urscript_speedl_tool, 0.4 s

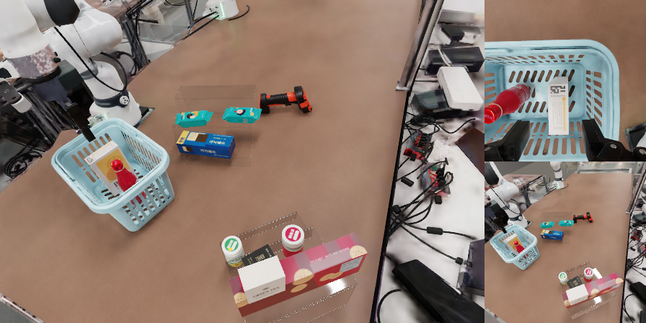R -488 483 576, 0 100 -3, -74 2 67, 57. Camera 726, -9 75 66, 99 12 0

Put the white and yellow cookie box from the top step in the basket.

speedl(in_tool([-0.001, 0.000, 0.000, 0.00, 0.00, 0.00]), a=5)
rq_move(25)
